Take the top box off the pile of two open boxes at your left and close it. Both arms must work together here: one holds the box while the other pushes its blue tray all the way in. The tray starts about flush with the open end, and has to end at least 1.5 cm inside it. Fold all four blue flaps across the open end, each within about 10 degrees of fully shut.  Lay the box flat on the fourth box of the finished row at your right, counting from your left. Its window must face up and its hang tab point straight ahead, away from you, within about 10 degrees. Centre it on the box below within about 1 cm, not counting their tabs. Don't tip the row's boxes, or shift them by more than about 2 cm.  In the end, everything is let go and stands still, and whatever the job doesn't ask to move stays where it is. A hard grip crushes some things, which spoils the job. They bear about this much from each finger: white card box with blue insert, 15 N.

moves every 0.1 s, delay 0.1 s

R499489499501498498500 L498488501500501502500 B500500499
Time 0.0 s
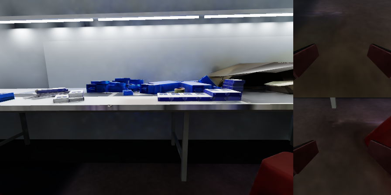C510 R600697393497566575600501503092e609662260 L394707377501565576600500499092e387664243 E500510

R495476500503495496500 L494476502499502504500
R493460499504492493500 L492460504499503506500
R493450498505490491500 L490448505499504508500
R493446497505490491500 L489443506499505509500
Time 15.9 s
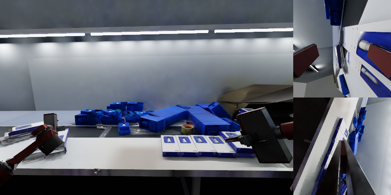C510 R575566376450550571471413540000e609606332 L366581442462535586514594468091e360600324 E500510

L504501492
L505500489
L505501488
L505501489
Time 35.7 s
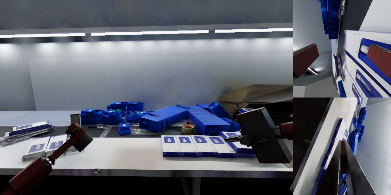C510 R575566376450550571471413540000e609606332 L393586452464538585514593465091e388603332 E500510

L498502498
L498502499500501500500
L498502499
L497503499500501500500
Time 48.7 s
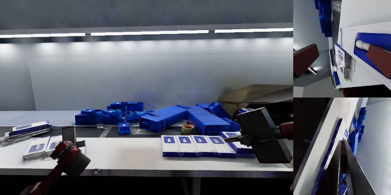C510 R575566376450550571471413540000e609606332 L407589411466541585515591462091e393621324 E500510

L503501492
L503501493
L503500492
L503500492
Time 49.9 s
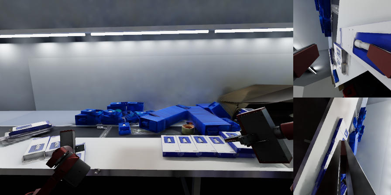C510 R575566376450550571471413540000e609606332 L410589403466541585515591462091e395623323 E500510

L501501497
L502500497
L502500496
L501501496
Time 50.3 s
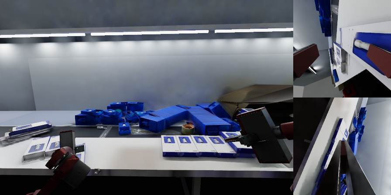C510 R575566376450550571471413540000e609606332 L411589402466541585515591462091e396623323 E500510

L501501497
L501501497
L501500496
L501500496
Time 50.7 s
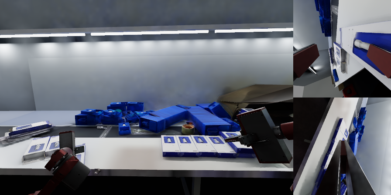C510 R575566376450550571471413540000e609606332 L411589400466541585515591462091e396624322 E500510

L501501497
L501501498
hold
hold
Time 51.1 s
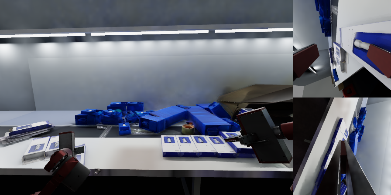C510 R575566376450550571471413540000e609606332 L412589399466541585515591462091e396624322 E500510

hold
L501500497
L503501494
L503494495
L501487496
L502490493
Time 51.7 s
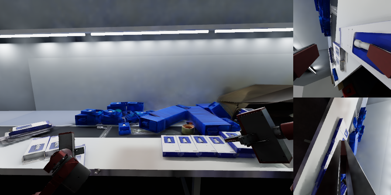C510 R575566376450550571471413540000e609606332 L413588397466542584516591461091e397624323 E500510

L504495489502500501500
L505497487503500501500
L505498486503500501500
L504498487503500501500
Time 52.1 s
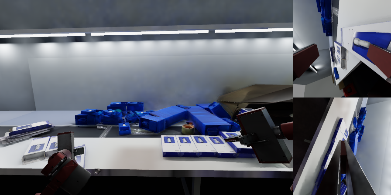C510 R575566376450550571471413540000e609606332 L415586392465539586514592464091e399623323 E500510

L504498489
L504499488502500501500
L505500487503500502500
L505501487
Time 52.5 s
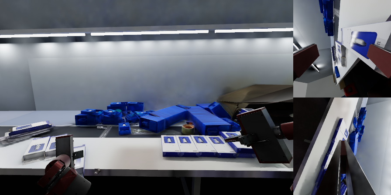C510 R575566376450550571471413540000e609606332 L417586388465536587512593467091e400625322 E500510

L505501487502500501500e512511492
L505501487503500501500e515514489
L505502488
L505501489502501500500
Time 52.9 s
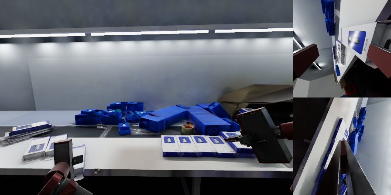C510 R575566376450550571471413540000e609606332 L419586382464532588511595470091e404629319 E500510

L504499491
L503501492502500501500e514512489
L502502492e517515486
L503503492501500500500
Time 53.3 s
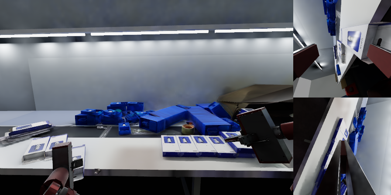C510 R575566376450550571471413540000e609606332 L421587378465530589510595472091e407632316 E500510

L503501494
L502501494502500501500e512510489
L502501495e515513486
L502502495
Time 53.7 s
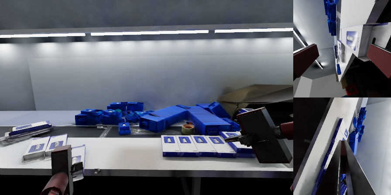C510 R575566376450550571471413540000e609606332 L421588376464527589509596474091e411636313 E500510

L502501495
L501501496501500500500e512509489
L501501497e515511485
L502502497
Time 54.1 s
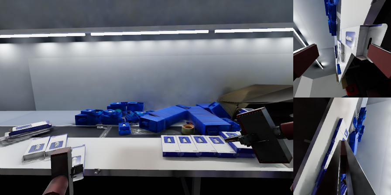C510 R575566376450550571471413540000e609606332 L422588374465526590508596475091e415639310 E500510

L502500497501500500500
L501500496
L501500496e514509486
L501500497501500500500e518510483
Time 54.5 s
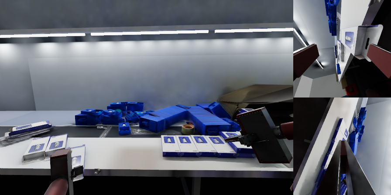C510 R575566376450550571471413540000e609606332 L423588372464525590508597476091e418641306 E500510

L501502497
L501501497501500500500
L501500497e511506488
L501501497e514507485
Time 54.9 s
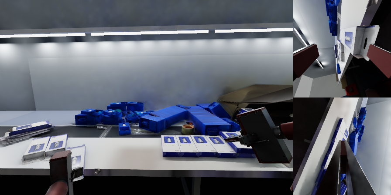C510 R575566376450550571471413540000e609606332 L423588371465524590508597477091e422643302 E500510

L501501497501500500500
L501500499
Le505501497
Le505500497
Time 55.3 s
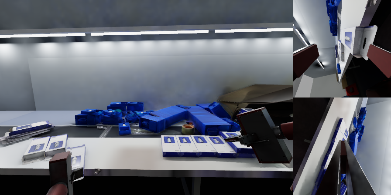C510 R575566376450550571471413540000e609606332 L424589371465523591508597478091e425645299 E500510

hold
hold
hold
L500505499502499501500
L500511497504499502500
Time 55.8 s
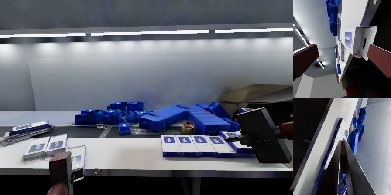C510 R575566376450550571471413540000e609606332 L424589370464522591508598480091e425647296 E500510

L499514496504500502500
L499514497505500502500e495521466
L499514497505500503500e498522462
L500516496504499502500
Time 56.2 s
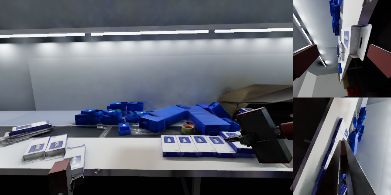C510 R575566376450550571471413540000e609606332 L424594369464515592505599486091e421654288 E500510

L500511497503499501500
L499510501504500502500e493512475
L498511504506500503500e490513471
L497514505506500503500
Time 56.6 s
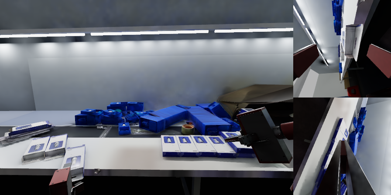C510 R575566376450550571471413540000e609606332 L424598369463508593503600493091e418659278 E500510

L497513505506500503500
L498508503503500502500e495506482
L498504506501500501479e506503488
L496503511500500500479
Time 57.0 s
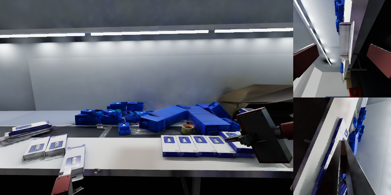C510 R575566376450550571471413540000e609606332 L422603371463500593500600500078e412663270 E500510

L494502513500500500492
L495501512
L496502512e501499502
L496501510e502499501
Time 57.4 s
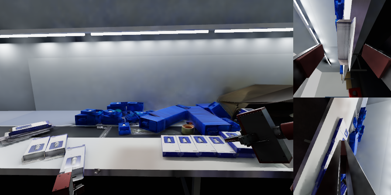C510 R575566376450550571471413540000e609606332 L420604376462500593500600500071e412662271 E500510

L496501509500500500482
L497500509500500500482
L497499508500500500493
L497499507
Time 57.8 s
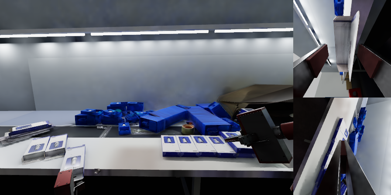C510 R575566376450550571471413540000e609606332 L419604380462500593500600500054e411662272 E500510

L497500507
L498500506
L498499505
L498499505
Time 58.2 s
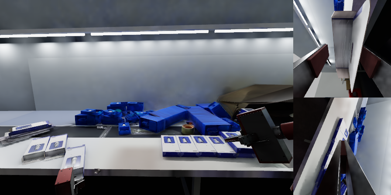C510 R575566376450550571471413540000e609606332 L418604383462500593500600500053e410661274 E500510

L499499505
L499500504
L499500503
L499500503
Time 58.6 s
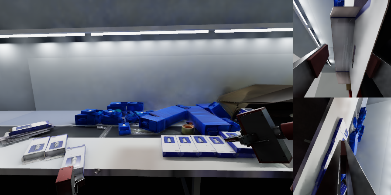C510 R575566376450550571471413540000e609606332 L417605384462500593500600500053e410661275 E500510

L499499503500500500487
L499499503500500500487
L499499504
L498500504
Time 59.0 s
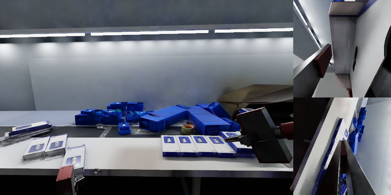C510 R575566376450550571471413540000e609606332 L416604386462500593500600500041e409661276 E500510

L498500503
L499500503
L499499503
L499499503
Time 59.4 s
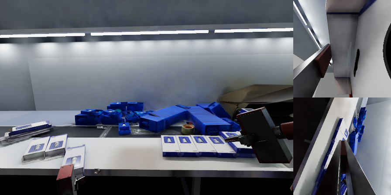C510 R575566376450550571471413540000e609606332 L416604387462500593500600500041e409660277 E500510

L499500502
L500500501500500500484
L500500500500500500484
L500499500500500500494
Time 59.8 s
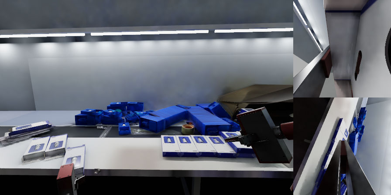C510 R575566376450550571471413540000e609606332 L416604388462500593500600500029e408660277 E500510

hold
hold
hold
L500500500500500500506
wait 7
L500492500500503500500
L501486500500505500500
L502476500500510500500
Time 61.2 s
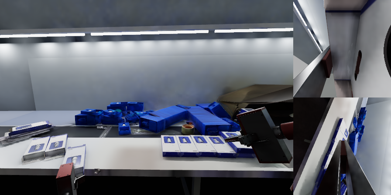C510 R575566376450550571471413540000e609606332 L416602388466501594500600499029e406659279 E500510

L503469500500514500500
L506470500501516500500
L510475499501518500500
L510481498500516500500
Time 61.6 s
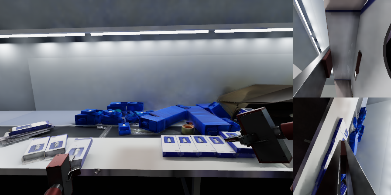C510 R575566376450550571471413540000e609606332 L419591388489501599500600499029e397657285 E500510

L509486499500514500500
L510488499500514500500e463489511
L510487498500515500500
L511487497500516501500
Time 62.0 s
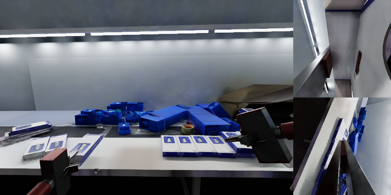C510 R575566376450550571471413540000e609606332 L423586387511501599500600499029e382652289 E500510

L512487497501517500500
L512488498501518500500
L512489498500518501500
L512489497500518501500
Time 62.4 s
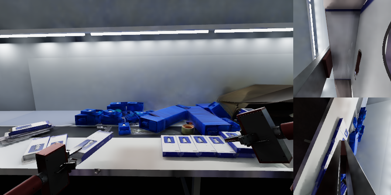C510 R575566376450550571471413540000e609606332 L428581386533501594499600500029e365645291 E500510

L512488497500518500500
L511490497500518500500
L511491497500518500500e446453498
L510492498500517500500e451450499
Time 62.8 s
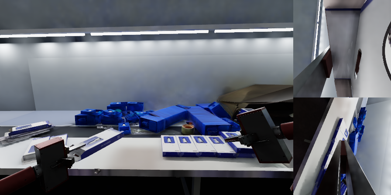C510 R575566376450550571471413540000e609606332 L434577385558500582500600500029e344630291 E500510

L509492498500516501500
L509493497500516501500
L508493498500516500500
L508494498500516500500
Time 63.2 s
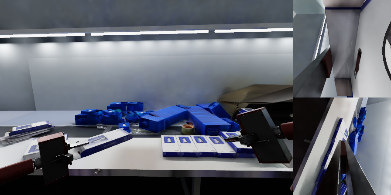C510 R575566376450550571471413540000e609606332 L439574383576500565500600500029e327606291 E500510

L507493498500515500500
L502493500500508500500
L500492500501508500500e499472504
L506495498501512500500
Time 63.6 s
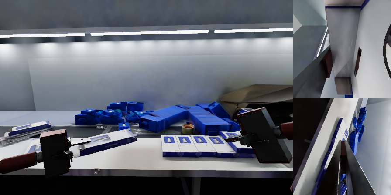C510 R575566376450550571471413540000e609606332 L441572383586500551500600499029e318574294 E500510

L509500495502514503500
L510504494501514504500e509503513
L508501496502512502500
L506497497501510500500
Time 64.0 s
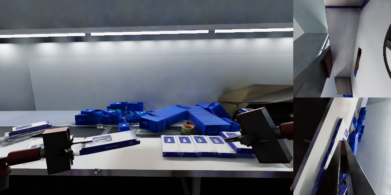C510 R575566376450550571471413540000e609606332 L443572382593501536499600500028e320574298 E500510

L505497499500508500500
L505497499500507500500
L504497499500506500500e508510509
L504497498501506500500e508513508
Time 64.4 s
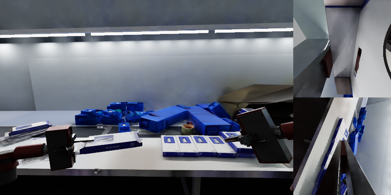C510 R575566376450550571471413540000e609606332 L446570382597500525500600500028e324574302 E500510

L504499499501506500500
L504499499500506500500
L503498499500505500500
L504498499500505500500e510514508
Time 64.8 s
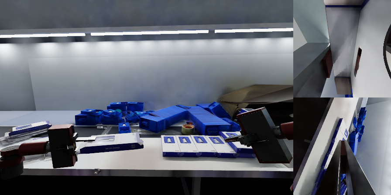C510 R575566376450550571471413540000e609606332 L447569381599500515500600501028e328577307 E500510

L504498499500505500500e512519509
L504499499500506500500
L504499499500506500500
L504498499500506500500
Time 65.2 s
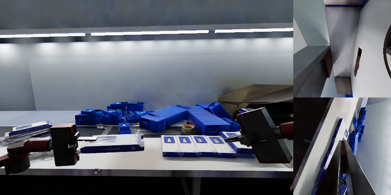C510 R575566376450550571471413540000e609606332 L449569381600500507500600500029e332582310 E500510

L504498498500506500500e514515510
L502497499500503500500e512520506
hold
hold
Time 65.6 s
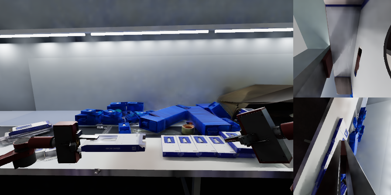C510 R575566376450550571471413540000e609606332 L450568380600500502500600500029e336585313 E500510

hold
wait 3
R495500502500498500500e498500500
R481497505500491500500e491499501
R463494509501483500500e483498503
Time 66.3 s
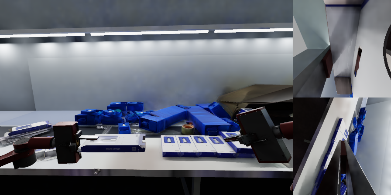C510 R573566377446550568469413539000e607606332 L450568380600501502499600500029e336585313 E500510

R446492511502476502500e475497503
R433489511503471504500e469496504
R423488509503469506500e465494504
R419486505503469509500e463493503
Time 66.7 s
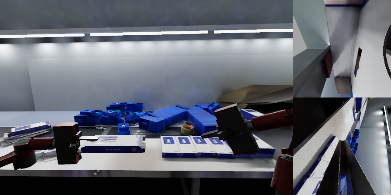C511 R551562382424545547461411523000e598605334 L451568381600500502500600500029e337585313 E500510

R419486502503471511500e462494503 Le501504501
R422488499503474512500e464494503 Le501506502
R429489497502478512500e467496503 L500502500e500507502
R441492496500483510500e474496503 L500503500
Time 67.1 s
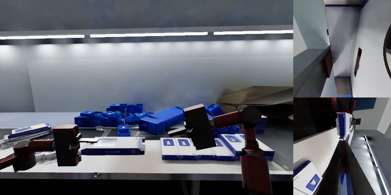C510 R520562380406529515471404504000e585607329 L453572379600500501500600500029e339588312 E500510

R456493496499488508500e480499505 Le500508503
R474496497499493505500e488503506 L500503500e500513503
R490498499500498502500e496506508 L501504500e500513504
R498499500e499508509 L500503500e499513504
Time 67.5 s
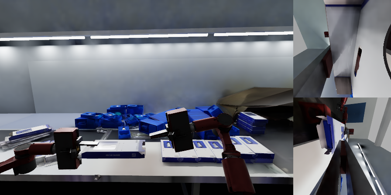C511 R501562380402520499480402500000e575606329 L449574379600500502500600500029e336589311 E500510

Re500508509 L500503500e499513504
Re500508509 L500503500e499513504
Re500508509 L500502500e499512504
Re500508509 Le499512504
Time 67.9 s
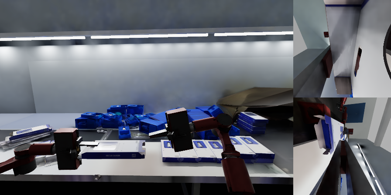C511 R501562380402520499480402500000e575608328 L449575380600500502500600500029e336589311 E500510

Re500508509 Le499512504
R498508499500499504500e501512495
R495525496500499511500e502538482
R494538493499500516500e504555470
R496533493498500513500e504546473
R499515497499500506500e502521487
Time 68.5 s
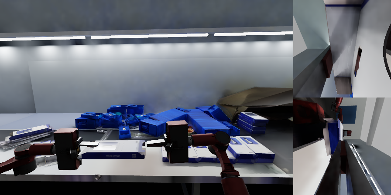C511 R498574377400502498498400501000e575620322 L449575380600500502500600500029e336590311 E500510

R500503499
hold
hold
hold
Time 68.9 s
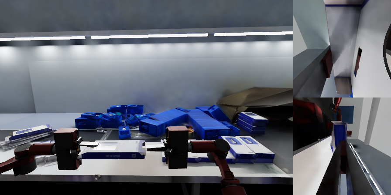C511 R498574377400500498500400500000e575624319 L449575380600500502500600500029e336590311 E500510

hold
R499501501
R498502501
R498503500
R497503500
R497503501
R497503501
